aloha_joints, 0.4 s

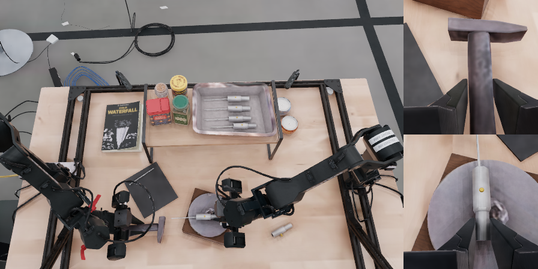R joints 20 107 64 -11 13 16, -116 -17 75, 2 61 -79, 100 -1 2, 12. L joints -46 77 17 7 -29 -39, -138 213 44, -5 -72 -69, -100 -2 9, 22. Camera -296 31 1046, 42 -1 -91, -3 -100 0
[-0.799, 1.338, 0.304, 0.126, -0.498, -0.683, 0.27, 0.351, 1.864, 1.118, -0.195, 0.234, 0.274, 0.15]

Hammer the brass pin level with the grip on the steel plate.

[-0.827, 1.544, 0.350, 0.187, -0.517, -0.644, 0.00, 0.351, 1.825, 1.164, -0.273, 0.237, 0.274, 0.00]
